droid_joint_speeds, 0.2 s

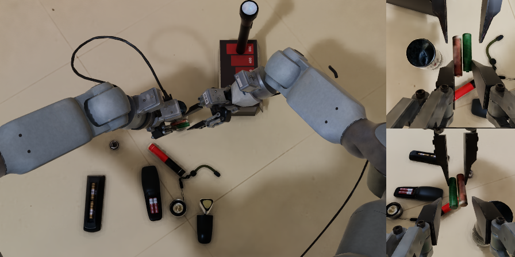R joints -9 56 -55 53 35 18 -62, 473 -57 203, -14 79 -60, 98 17 0, 36. L joints -8 -59 77 -82 -53 30 22, 468 -21 204, 8 -46 -89, -98 -18 1, 19. Camera 97 -21 1460, 27 -3 -96, -12 -99 0

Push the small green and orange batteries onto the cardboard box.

[-0.01, 0.03, 0.00, -0.02, -0.01, 0.00, 0.02, 0.65, 0.00, 0.00, 0.00, 0.00, 0.00, 0.00, 0.00, 1.00]
